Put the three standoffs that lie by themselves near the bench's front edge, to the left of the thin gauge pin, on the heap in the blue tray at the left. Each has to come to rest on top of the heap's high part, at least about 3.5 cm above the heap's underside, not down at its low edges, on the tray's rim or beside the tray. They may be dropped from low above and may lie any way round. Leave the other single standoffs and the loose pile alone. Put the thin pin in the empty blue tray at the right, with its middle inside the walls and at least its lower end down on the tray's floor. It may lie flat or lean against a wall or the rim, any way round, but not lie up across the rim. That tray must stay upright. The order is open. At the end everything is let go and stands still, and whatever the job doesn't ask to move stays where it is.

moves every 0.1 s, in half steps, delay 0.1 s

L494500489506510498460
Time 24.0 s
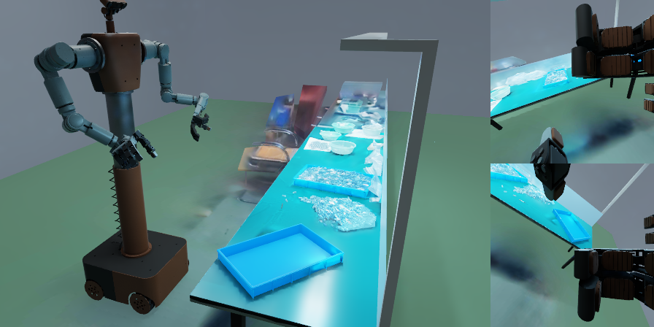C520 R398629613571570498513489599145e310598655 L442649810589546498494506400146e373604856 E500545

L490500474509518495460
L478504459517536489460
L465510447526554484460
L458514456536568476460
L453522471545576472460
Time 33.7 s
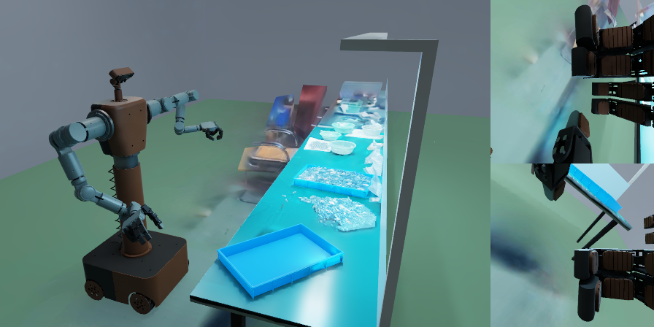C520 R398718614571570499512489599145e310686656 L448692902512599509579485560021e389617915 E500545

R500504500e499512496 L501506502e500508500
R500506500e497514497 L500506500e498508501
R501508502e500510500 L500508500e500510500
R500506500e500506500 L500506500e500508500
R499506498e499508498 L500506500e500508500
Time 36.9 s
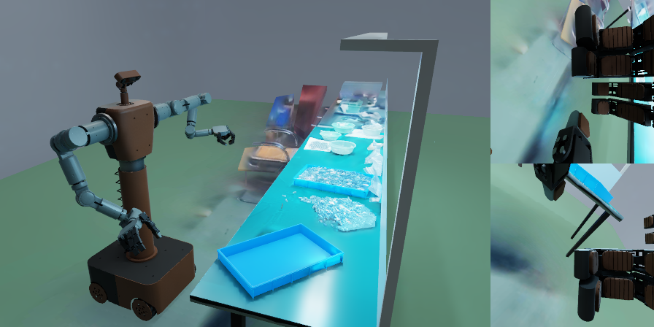C520 R398720597571570493521489597145e314689646 L471694879513599508584485553021e414619897 E500545

B517493487
B517493487
B518493487
B518493487
B518493487
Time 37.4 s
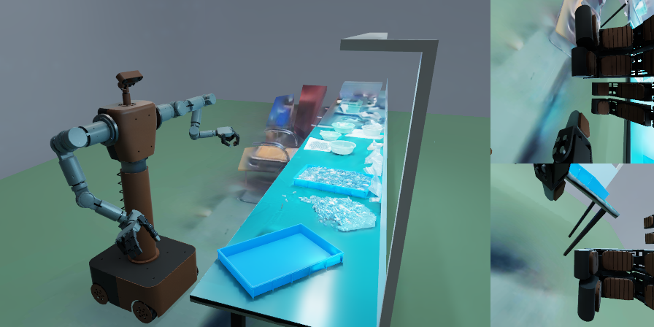C520 R397720590571570491524489597145e315689642 L480694871513599508585485550021e423619890 E500545

B518493487
B518493486
B518493486
B517493486
B517493487
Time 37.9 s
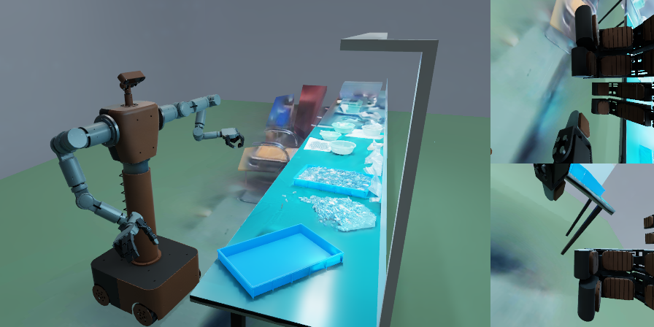C520 R396720584571570488527489596145e316689638 L488694861513599507587485547021e432619883 E500545

B517493487
B518493487
B518493487
B518493486
B518493487
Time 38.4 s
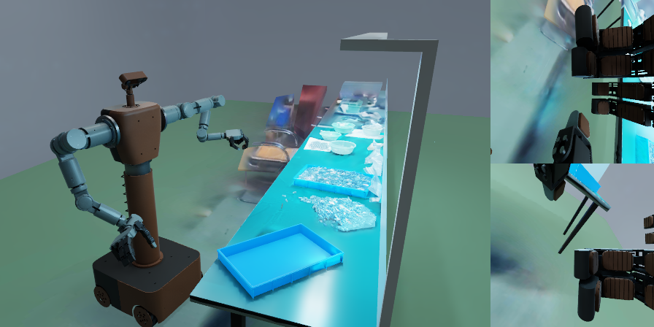C520 R395720578570570486530489595145e316689634 L495694852514599507588485545021e440619875 E500545

B518493487
B518493486
B518493486
B517493487
B517493487
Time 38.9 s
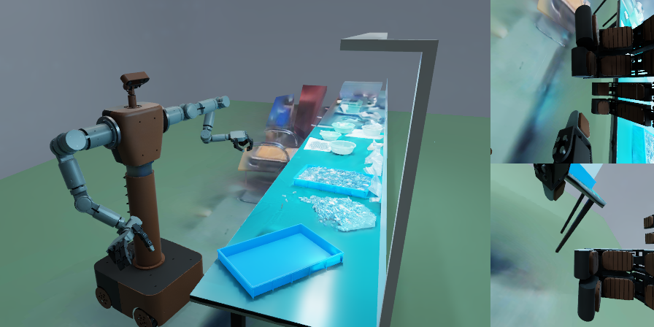C520 R394720571570570484533489594145e317689631 L503694842514599506590485542021e448619868 E500545

B517493487
B518493487
B518493487
B518493487
B518493487
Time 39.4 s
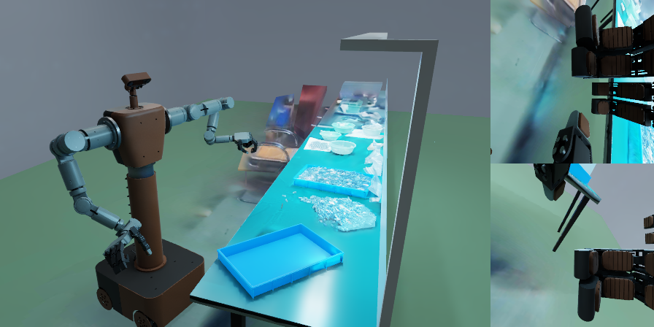C520 R393720565569570482536489593145e317689627 L510694833514599506591485539021e456619860 E500545

B518493486
B518493487
B518493487
B518493487
B518493487
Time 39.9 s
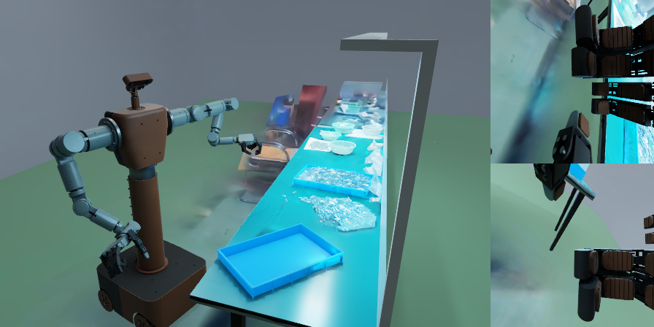C520 R391720559569570480538489592145e318689623 L516694823514599506592485536021e464619851 E500545

B517493486
B517493486
B517493486
B518493487
B518493487
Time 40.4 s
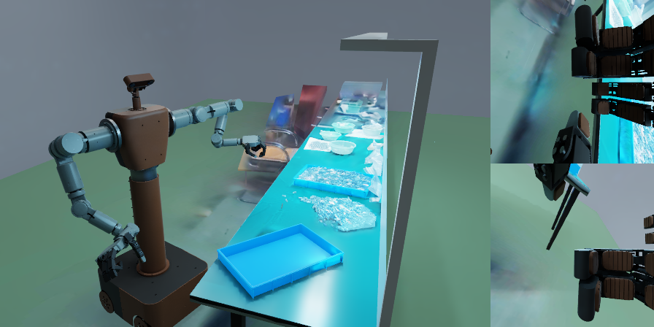C520 R389720553568570477541489590145e318689619 L523694812514599505593485533021e471619842 E500545

B518493487
B518493487
B518493487
B518493487
B518493487
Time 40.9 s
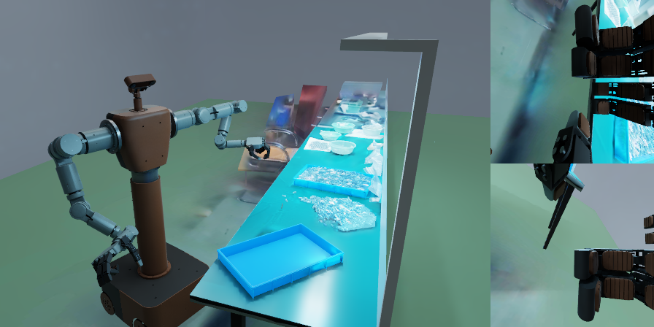C520 R387720547567570475544489589145e318689615 L529694802515599505594485530021e478619834 E500545

B518493486
B518493486
B518493486
B518493486
B517493487
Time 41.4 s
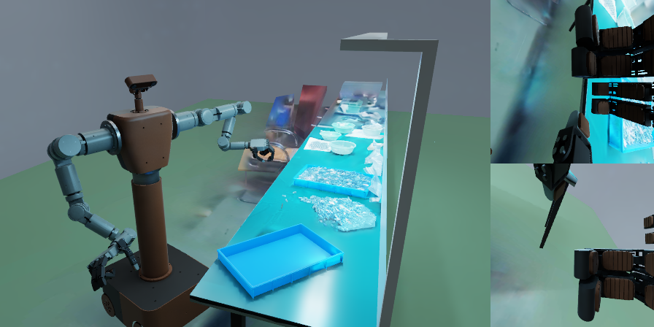C520 R385720540566570473547489588145e318689611 L535694791515599504595485527021e485619824 E500545

B517493487
B517493487
B518493487
B518493487
B518493487
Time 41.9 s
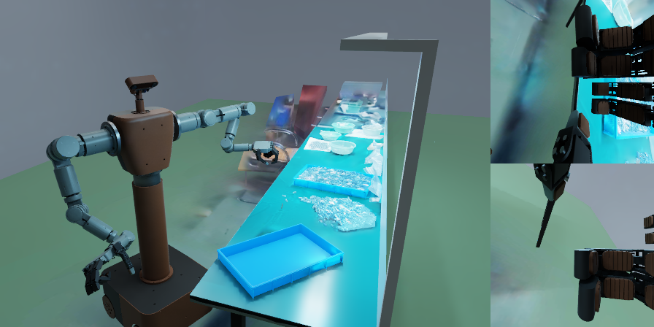C520 R382720534565570471550489586145e317689607 L540694780515599504596485524021e491619815 E500545

B518493486
B518493487
B518493487
B518494486
B518494487
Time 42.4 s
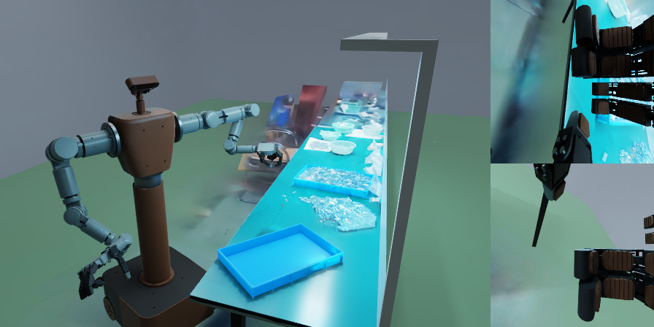C520 R380720528564570469552489584145e317689603 L545694769515599503597485521021e497619806 E500545

B518494487
B518493486
B518493486
B518493486
B518493487
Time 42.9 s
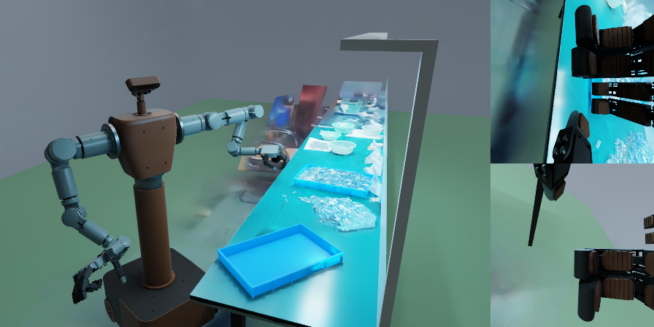C520 R377720523563570467555489583145e317689599 L550694758515599503597485518021e504619796 E500545

B518493487
B518493487
B518493487
B518493487
B517493487
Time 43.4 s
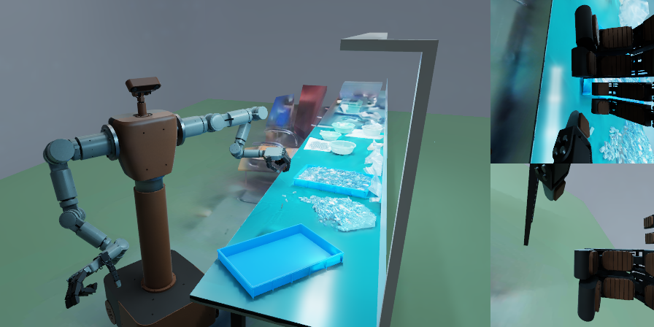C520 R374720517562570465558489581145e316689596 L554694747515599502598485515021e509619786 E500545

B517494487
B517494487
B518494486
B518493487
B518493487
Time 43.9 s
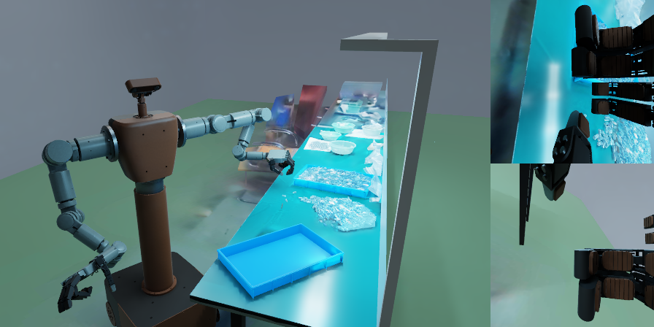C520 R371720511561570463560489579145e316689592 L558694736515599502598485512021e514619776 E500545

B518493486
B518493487
B518493487
B518493487
B518494487
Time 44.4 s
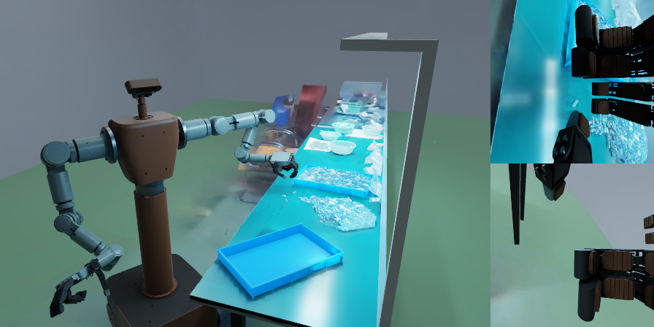C520 R368720506560570461563489577145e315689588 L562694724515599501598485509021e519619766 E500545

B518494486
B518494486
B518493486
B518493487
B518493487
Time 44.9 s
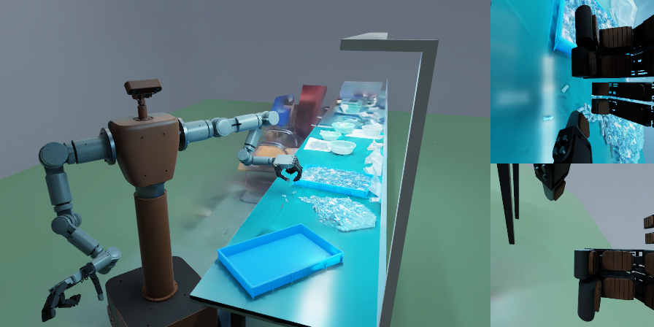C520 R364720500559570459565489575145e314689584 L565694712515599501599485506021e524619755 E500545

B518493487
B518493487
B518494487
B518494486
B518494486
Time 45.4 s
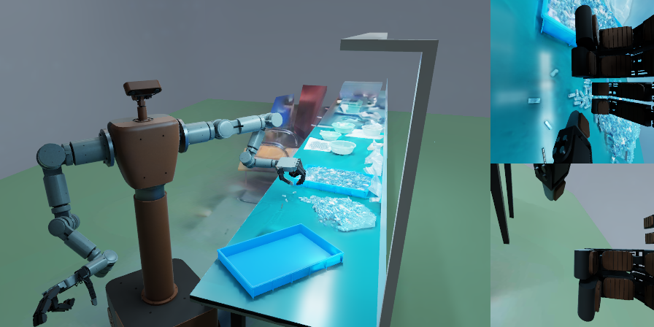C520 R360720495558570458567489573145e313689580 L568694700515599500599485502021e528619745 E500545

B518493487
B513495490
B508497494
hold
hold
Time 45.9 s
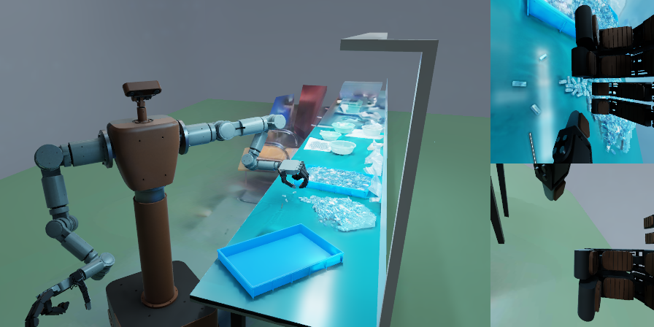C520 R357720491556570456569489571145e312689577 L570694691515599500599485500021e531619737 E500545

hold
hold
L500508514500492500515
L501516529500486500515
L501532555500472500506
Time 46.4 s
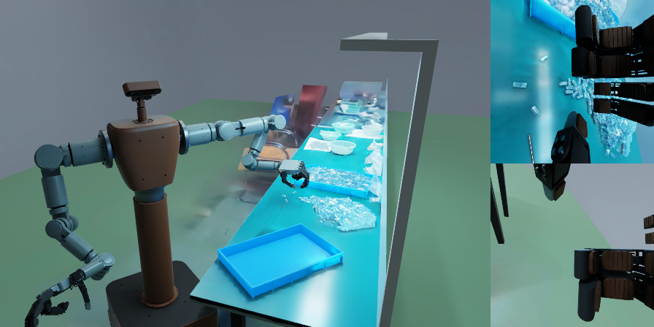C520 R357720491556570456569489571145e312689577 L571694693516599501599484504030e532621736 E500545

L501546581500458500500
L498550586500454500500
L499550587502454501500
L499538561500468500500
L501522536500482500500
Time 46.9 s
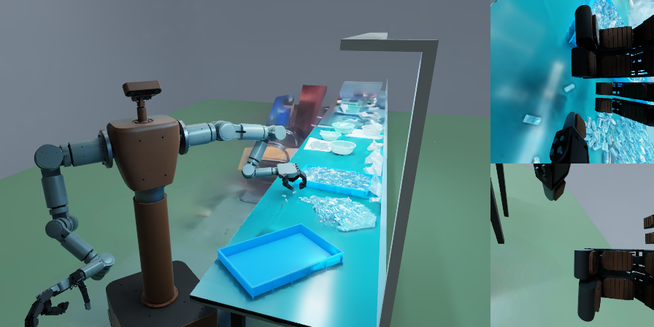C520 R357720491556570456569489571145e312689577 L571706714514599507590484540033e532633733 E500545

L500510519500492500500
L500502504
hold
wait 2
L495508511
L492514523500504500500
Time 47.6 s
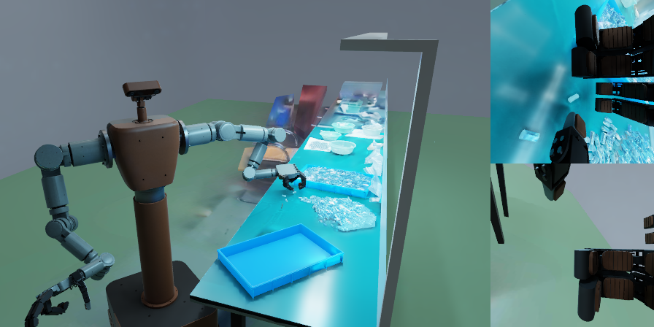C520 R357720491556570456569489571145e312689577 L571708718514599507587484546033e532636733 E500545

L491520525
L491524525502504501500
L493522515
L497520505
L500516500
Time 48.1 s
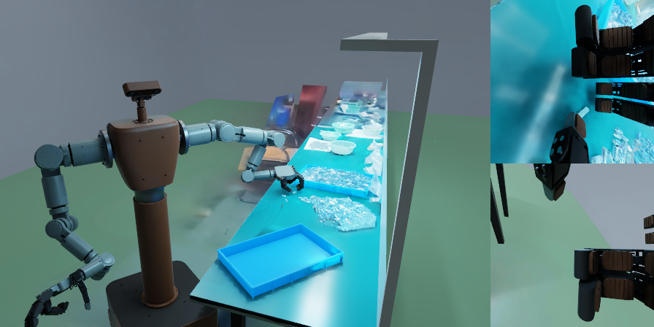C520 R357720491556570456569489571145e312689577 L569713723515599507589484543033e531639733 E500545

L500512500
L500508500
hold
hold
hold
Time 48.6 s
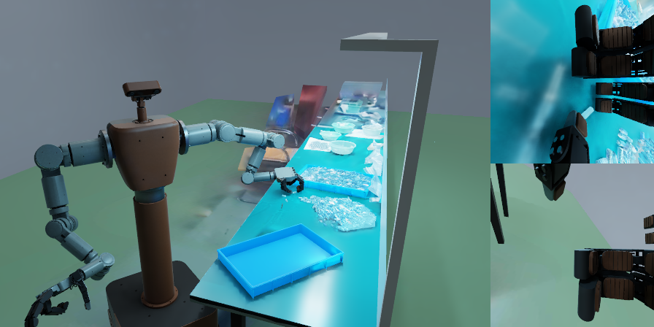C520 R357720491556570456569489571145e312689577 L570714723515599506589484543032e530642733 E500545

L501502503502500497495
L501504503505500492495
L499504502505500492492
L502504501504500490492
L502504501502500494492
L499504502501500498492
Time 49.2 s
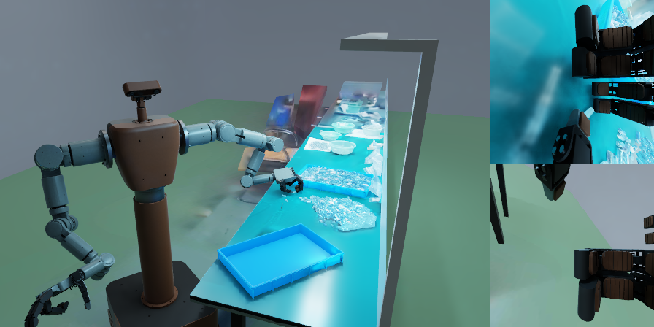C520 R357720491556570456569489571145e312689577 L570715723522597509587477542020e529645732 E500545

L499478502501500503500
L500456500497500508500
L504448500495500508500
L502446501495500508500
L503468502
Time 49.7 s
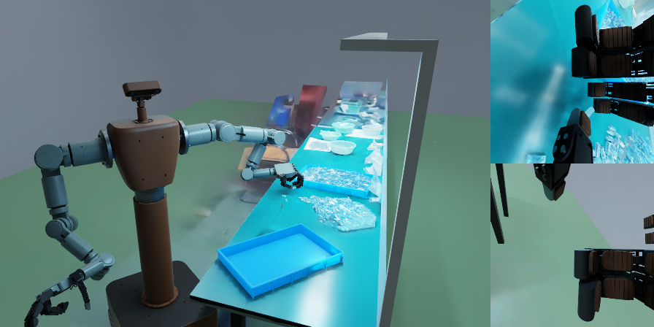C520 R357720491556570456569489571145e312689577 L569707723515599508589483543014e531636734 E500545

L503492502
hold
hold
L510486504
L516472508
L542458524500498500500
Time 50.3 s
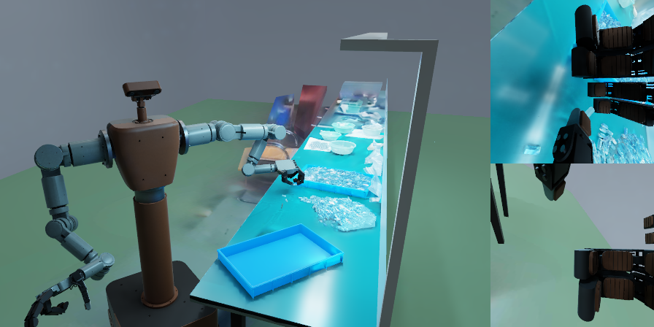C520 R357720491556570456569489571145e312689577 L571703724514599507589485543014e532629735 E500545

L564448538499496502500
L583466548
L595490555500496500500
L599502557
L599504557500498500500
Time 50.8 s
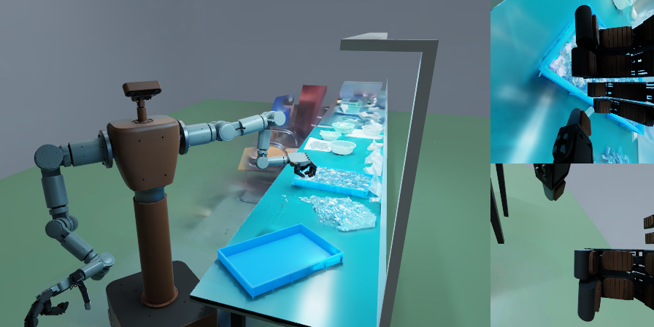C520 R357720491556570456569489571145e312689577 L590696735511599506588488545014e531614736 E500545

L599504557
L595506555502496501500
L596504558502496501500
L597506556499498502500
L591506555
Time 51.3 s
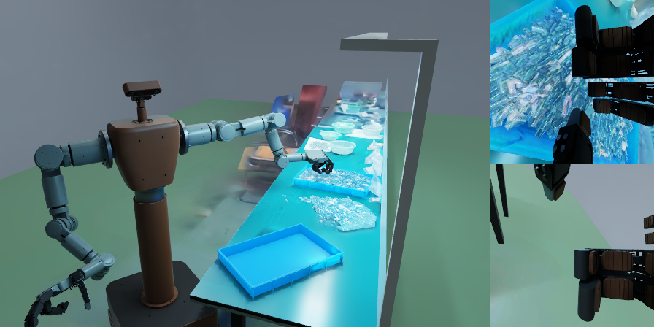C520 R357720491556570456569489571145e312689577 L617698751509599505587490548014e532619736 E500545

L586506552500496500500
L560506536
L537506523
L517504511
L503498507
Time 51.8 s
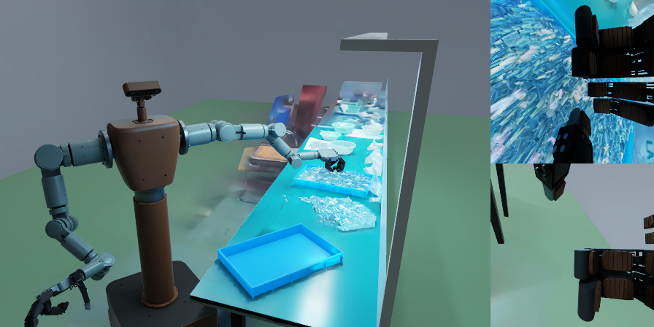C520 R357720491556570456569489571145e312689577 L634699760508600505586491549014e532632734 E500545

hold
hold
hold
L502502501502500501527
L500502500500500500527
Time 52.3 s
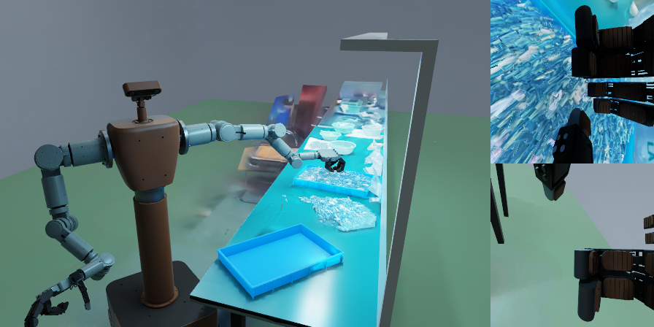C520 R357720491556570456569489571145e312689577 L634699761508600505586491549019e532633734 E500545

L500500500500500500508
hold
hold
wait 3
L485500490500504500500
L469498478500510500500
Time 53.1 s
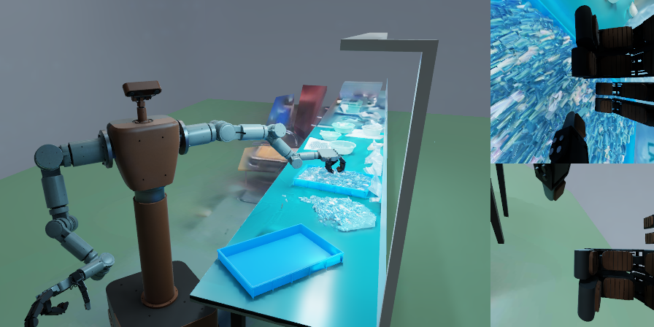C520 R357720491556570456569489571145e312689577 L634700760508600505587491549033e532632734 E500545

L438498459500520500500
L414496446501528498500
L406496443501530498500
L401498440501532498500
L399498439501532498500
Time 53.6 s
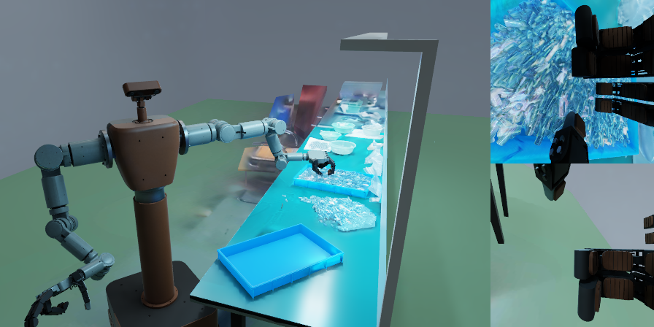C520 R357720491556570456569489571145e312689577 L614698746511599502595489528033e532622736 E500545

L401496440501530498500
L401498440501530498500
L400500437500530500500
L400506437500532500500
L402514438498532499500
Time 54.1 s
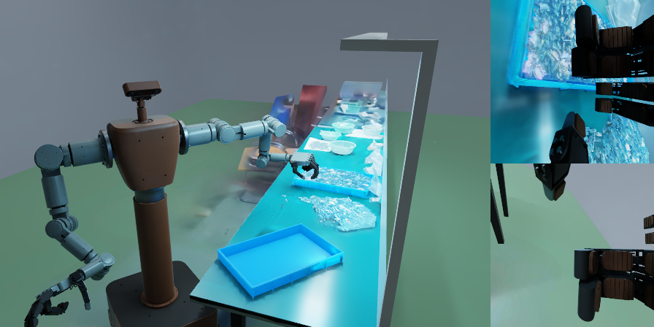C520 R357720491556570456569489571145e312689577 L586696728514599499599486497033e532620735 E500545

L402528441500532500500
L404538442500532500500
L407542441498530499500
L412544445498528499500
L434534458500520500500
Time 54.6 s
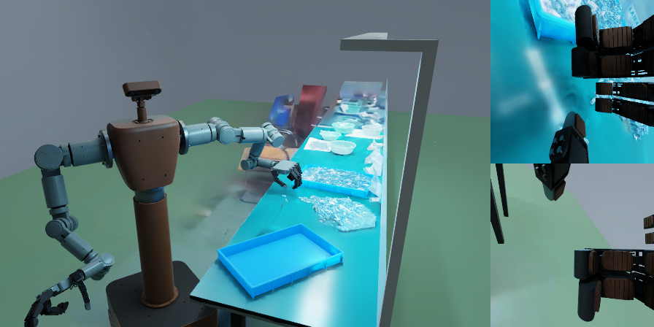C520 R357720491556570456569489571145e312689577 L560705712515599495593484467034e531630737 E500545

L461520475500512500500e490516512
L481508488499506502500e493504512
L496502502
hold
hold
